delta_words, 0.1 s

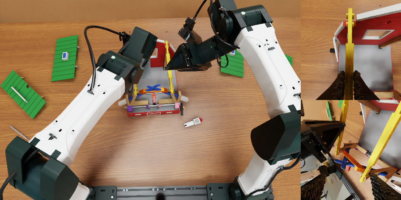R 72 532 300, -74 67 -9, 61 72 32, 60. L -55 585 335, -4 84 54, 100 0 7, 11. Camera 789, 0 94 35, 100 0 0

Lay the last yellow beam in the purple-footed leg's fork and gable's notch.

R right 0 tipaway 0 open 1 L up 2 near 2 tipaway 0 close 11
